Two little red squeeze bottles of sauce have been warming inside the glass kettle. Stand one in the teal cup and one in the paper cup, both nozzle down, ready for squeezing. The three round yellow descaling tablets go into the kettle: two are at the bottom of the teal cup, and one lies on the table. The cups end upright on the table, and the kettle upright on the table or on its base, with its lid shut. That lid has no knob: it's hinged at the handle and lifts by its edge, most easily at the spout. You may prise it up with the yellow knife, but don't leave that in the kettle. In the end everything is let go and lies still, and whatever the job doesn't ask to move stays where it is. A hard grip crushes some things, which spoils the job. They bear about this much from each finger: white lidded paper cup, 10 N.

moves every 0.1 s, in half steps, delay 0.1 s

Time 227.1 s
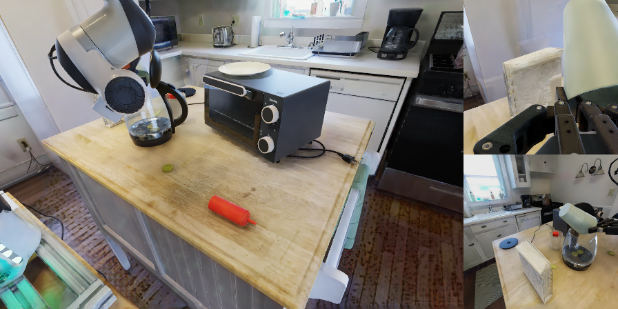C534 R410547432458515589591505542009e386437330

R494514494
R494512494
R496510494
R497508497
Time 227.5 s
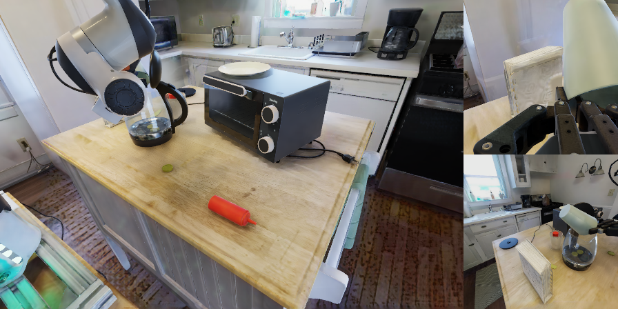C534 R409548432458516589591505542009e386437330

R496504499
hold
hold
hold
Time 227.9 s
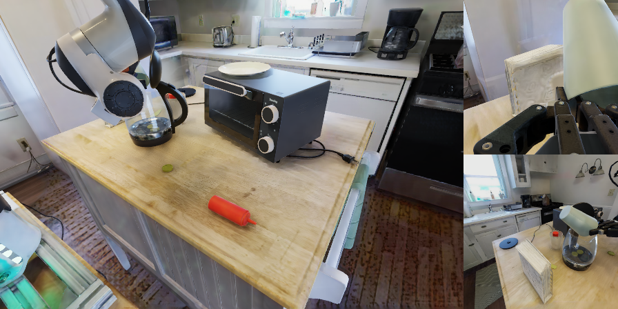C534 R409548432458516589591506542009e387438330

hold
hold
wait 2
R494466500
R486436497
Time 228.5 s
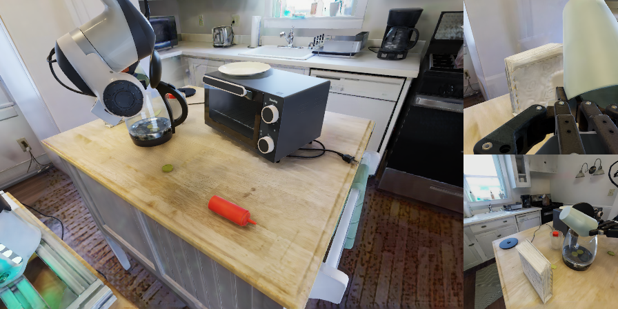C534 R409548432458516589591506542009e385437330

R482408477494498494491
R476388452489498490491
R477396425483496482491
R480412404478494478491
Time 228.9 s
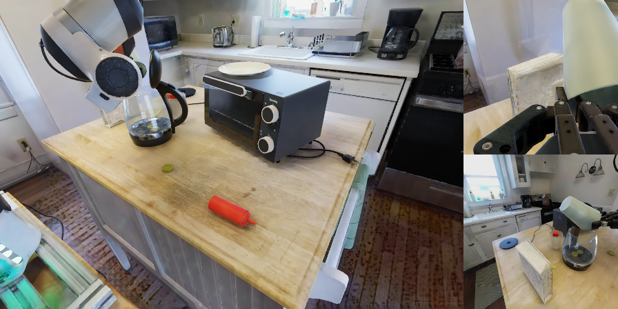C534 R409539430457519588590503543009e373437324

R483428395475496475491
R487454415479498482491
R490462416479498482491
R494466411477498480491
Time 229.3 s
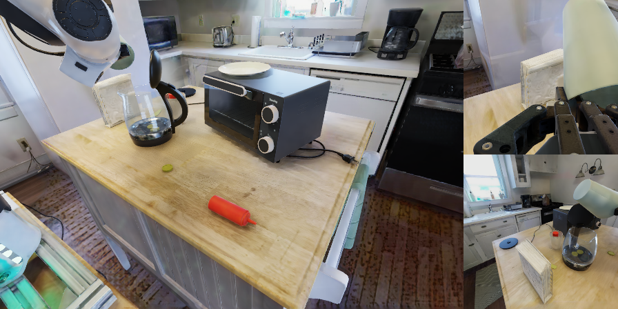C534 R407528419458533584589496546009e349441313

R499462404475496479491
R507460399471496473491
R512462396468494470490
R509474423474498476491
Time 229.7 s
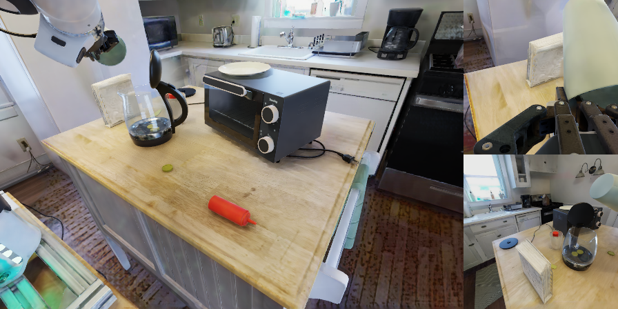C534 R408523407461549578586489550009e334448307

R519482431472498476491
R529494434469496473490
R545504435464492469491
R556510441460492467491
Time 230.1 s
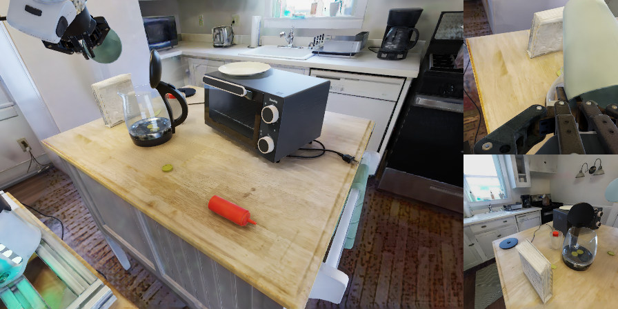C534 R411521397469564570582481554009e324455306

R567522451459492465491
R577534459458492462491
R585546468458490462491
R589554473458490462491
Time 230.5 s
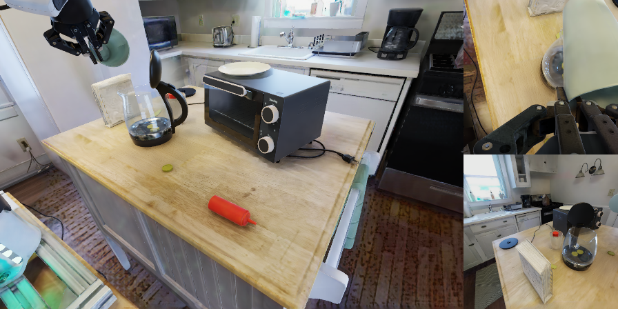C534 R420524391481580556576476560009e322456309

R594560477458488462491
R596562480459488465491
R598560480459488465491
R597560482459488465491
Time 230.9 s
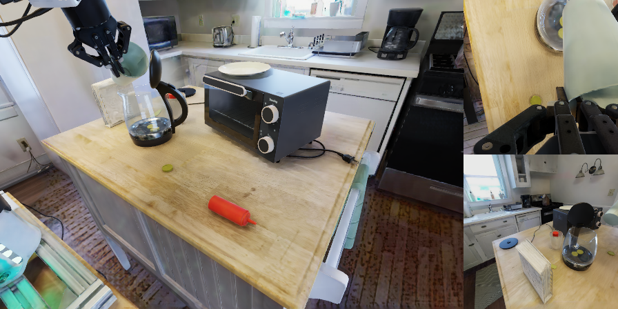C534 R432531388498592540568472568009e324453315

R597560482459486465491
R596560484457486464491
R596560484459486465491
R596560484458488467491
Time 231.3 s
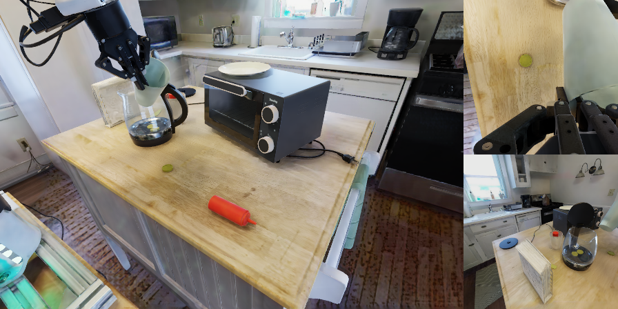C534 R445539386517596522559472576009e328450323

R594562484458488467491
R594564484458490467491
R592566485461490466491
R591566487461492466491
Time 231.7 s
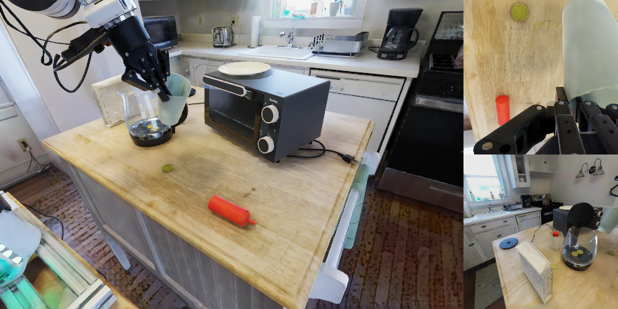C534 R459546384537593505548477584009e334449334

R589568486463492466491
R589566486463492466491
R580566487466492469491
R569562490470494475491
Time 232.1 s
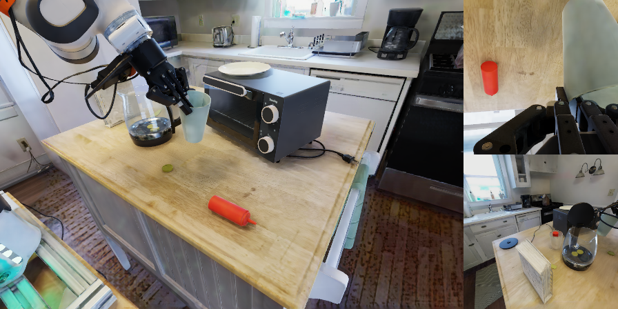C534 R472555382555583491540484590009e340450350

R560552491475496479491
R548534495481498483491
R535530497485498489491
R525528500490500492491
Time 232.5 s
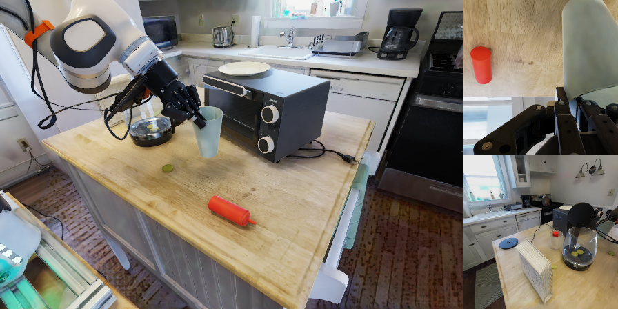C534 R478563380563576484536489593009e345456364

R518528502493500496491
R516526503495500496491
R515524505
R515524505
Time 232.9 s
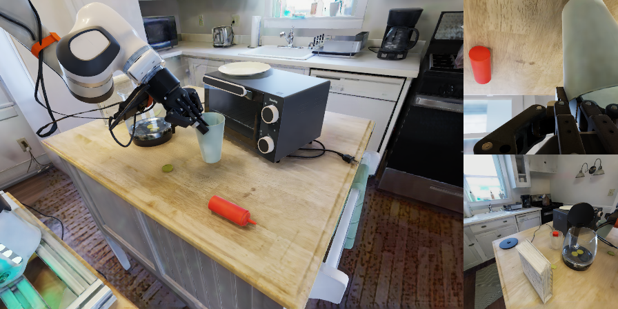C534 R479566380565574482536491593009e346459369

R515524505
R515524505
R514518507
R514512507
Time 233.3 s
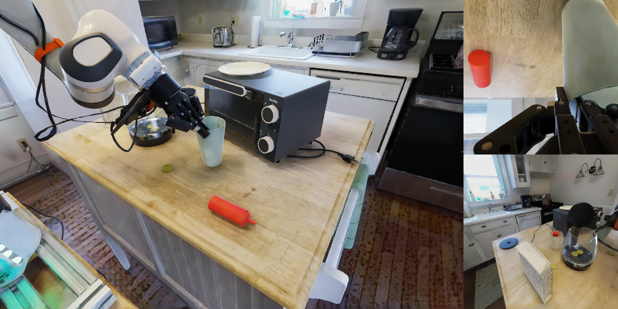C534 R480569380565574482535491593009e347460371

R514508507
R514506509
R512506508
R513504506
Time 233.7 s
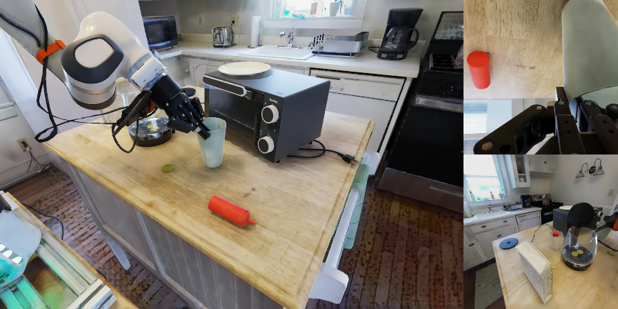C534 R480570380565573482536491593009e348461372

R509502503
R506502502
hold
hold
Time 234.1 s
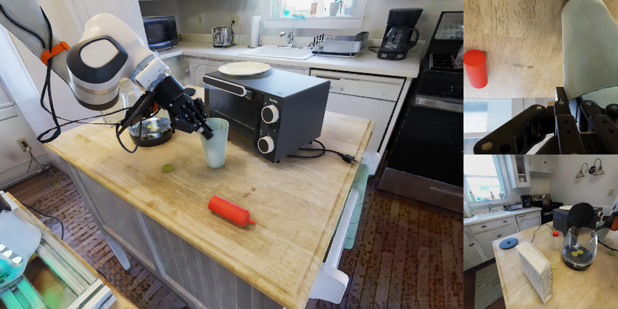C534 R482570380566573481536492593009e350461373

hold
hold
R498498499500500500522
R498498499500500500522
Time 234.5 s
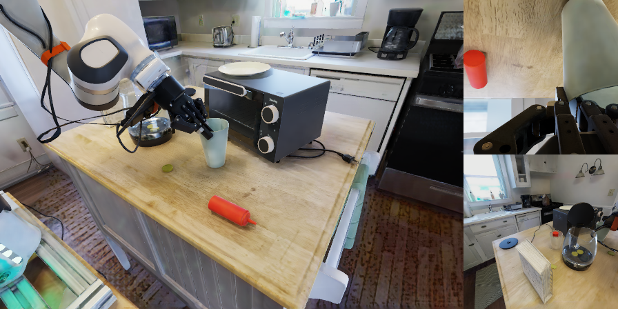C534 R482570381566573481536492593009e350462373

R498498499500500500521
R498498499500500500513
hold
hold
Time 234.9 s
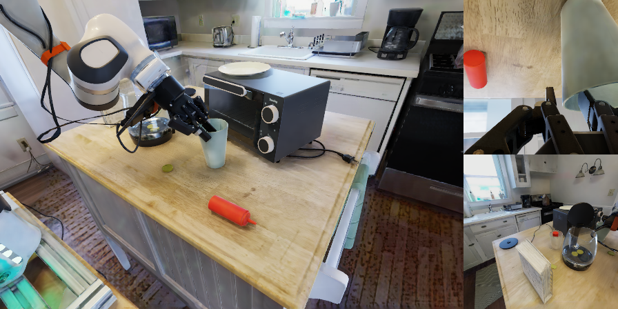C534 R482570381566573481536492593031e350461373

hold
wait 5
R494476500
R489454501
R484432486
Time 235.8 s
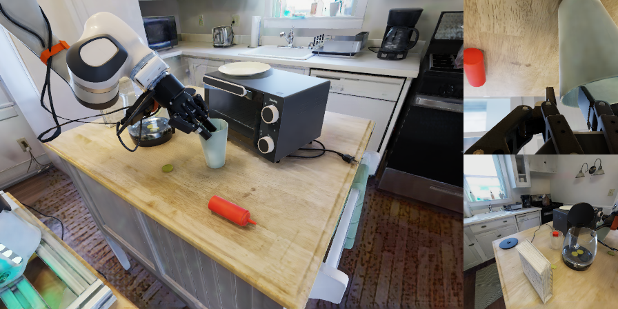C534 R482568381566573482535490593031e348461372

R479422474496502505500
R480440442495504509509
R483462418496506511509
R487480403495508513507
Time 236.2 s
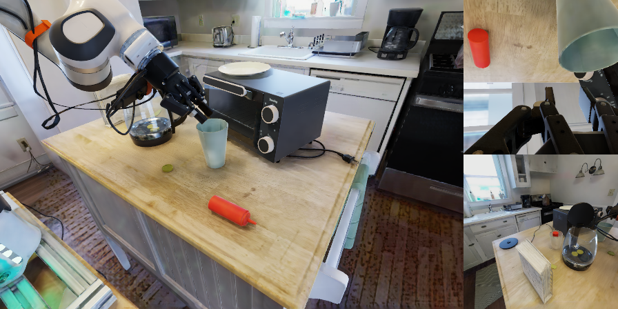C534 R481556378567572482537489592036e341458364

R489518401496510518508
R487550409495512520508
R485574419497514522507
R488592428498514525508
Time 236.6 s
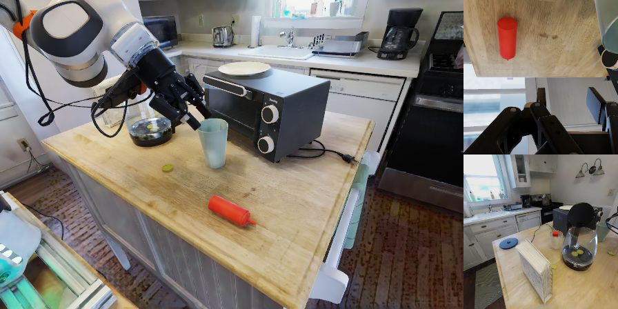C534 R480555365563574477543491590048e341456361

R493602439500514525508
R496604450502514524506
R498584470506510519500
R500572481507508515507
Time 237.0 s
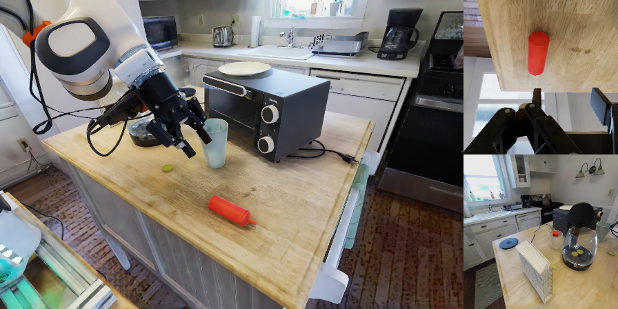C534 R479566354554579470551498586057e350454364

R499564489508506513507
R500560494506506513507
R499554496506506513500
R501546498507504511500
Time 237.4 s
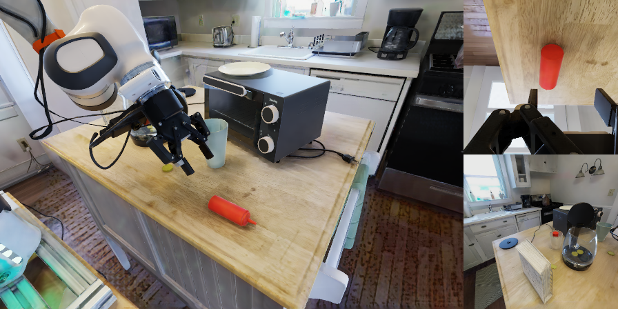C534 R479574350549581469554499584064e358454367

R501538503508504509500
R501536504508502509500
R501534504508502509500
R501534504506502508500
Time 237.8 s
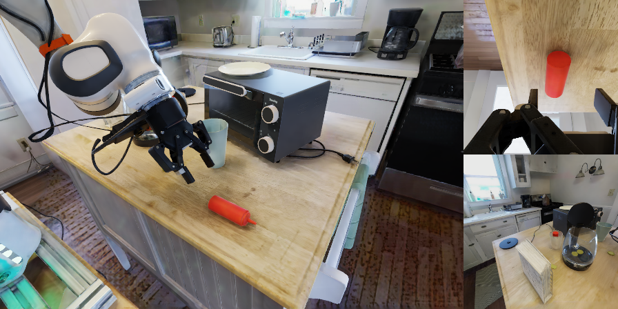C534 R479578348547582468556501583063e362454368

R501532504506502506500
R501526509506502506500
R501520511507500504500
R500516513507500504500
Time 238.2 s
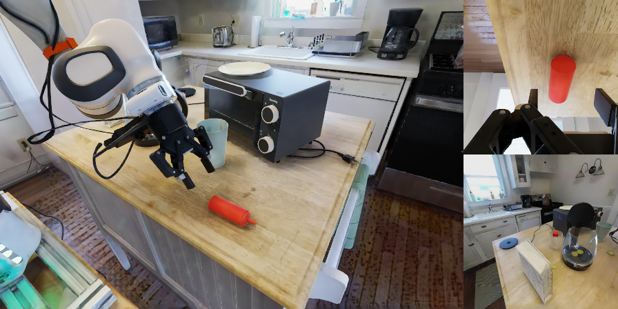C534 R479580347545583467557501582063e365454369

R500514513507500504500
R500514513507500504500
R500514513507500504500
R501512511507500504500
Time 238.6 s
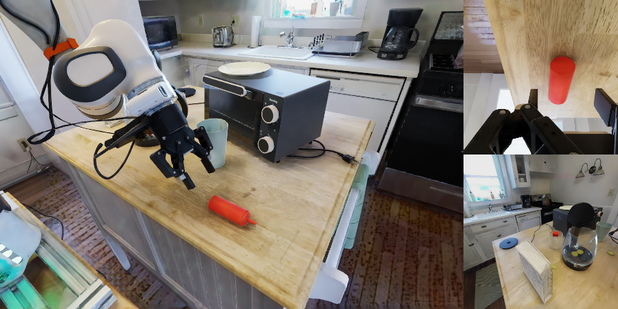C534 R479581347545583467557501582063e366454369

R499508508505500504500
R501506504
hold
hold
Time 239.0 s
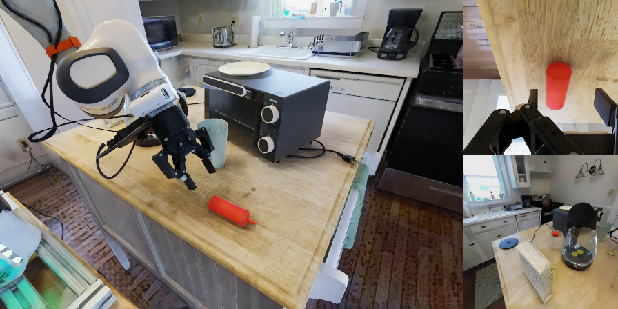C534 R479582349543585470558499582063e369452368

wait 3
R501496496
R501496496
R501496496
R501496496
R501496496
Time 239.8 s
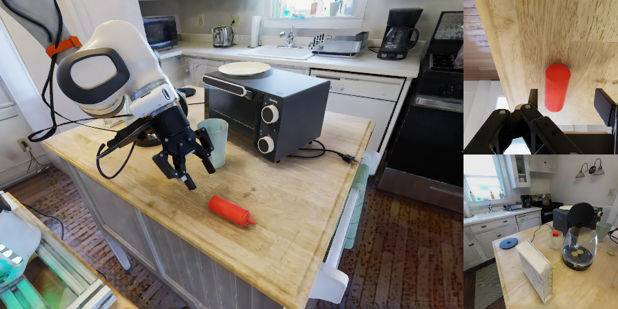C534 R479582349543585470557500582063e369452368

R510516489498498499500
R519534481498496499500
R519534481
R524538481
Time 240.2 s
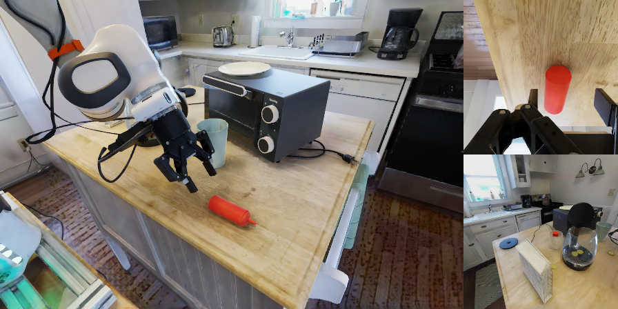C534 R480585348544585470556500583063e372453369

R526536486
R525536489
R522526493
R519522494
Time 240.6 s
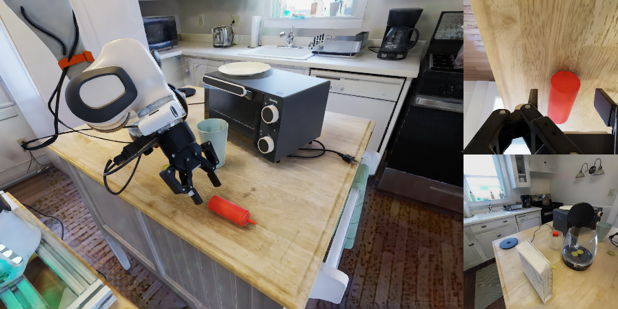C534 R482590345543585471556500583063e380455371

R518518498
R518518498
R518518498
R518518496
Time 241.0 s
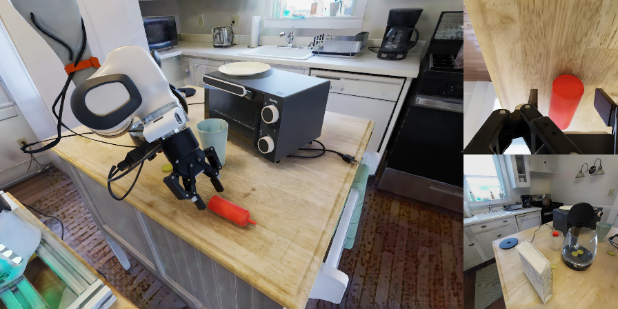C534 R484593344543585470556501583063e385456372

R518518496
R518516498
R515510501
R512506502
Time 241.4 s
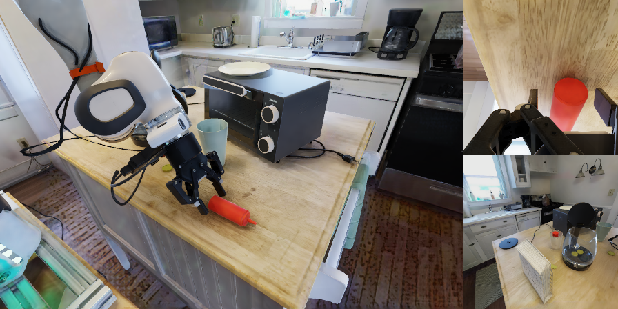C534 R485595343543585470556501583063e388458373

R511502504
R509502505
R509502505
R508502503
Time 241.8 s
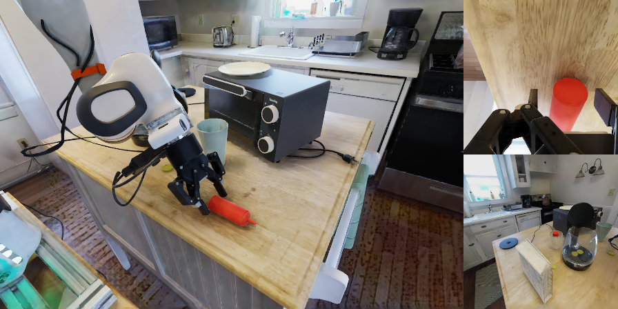C534 R485596343543585470555501583063e389458374

R506502502
hold
hold
hold
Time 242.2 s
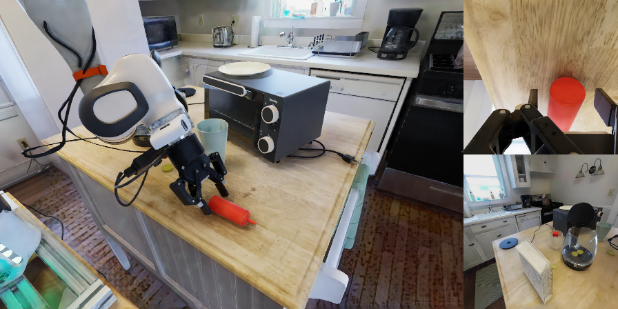C534 R486596343544585470556500583063e389459374

hold
hold
R498498499500498500460
R498498499500498500460
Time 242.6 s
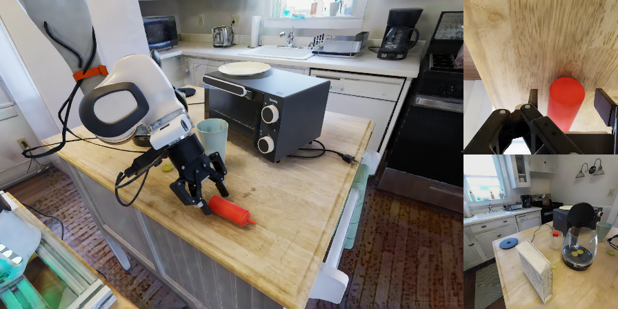C534 R486596343544585470556500583062e389459374

R498500499500498500460
R499500497500500500460
R497500497500500500460
R497500497500500500465
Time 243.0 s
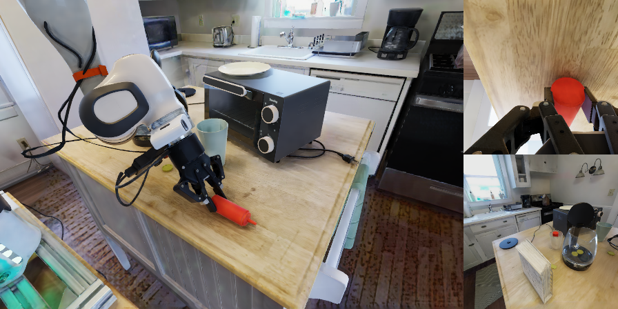C534 R487596344544585470555500583034e389459374

R497500497500500500466
R497500497500500500466
hold
hold
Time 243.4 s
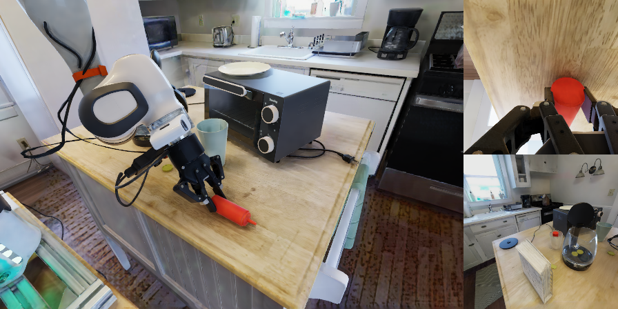C534 R486596344545585471555500583034e389459374

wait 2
R498468499
R498438499
R495408515509502510490
R484394535518504521490
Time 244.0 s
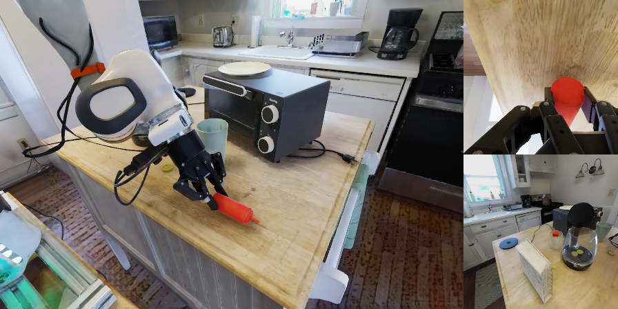C534 R488590342546583469556499583034e386457372

R474402557533508532490
R466418569545510541490
R463436576550510547490
R465446579553510550490
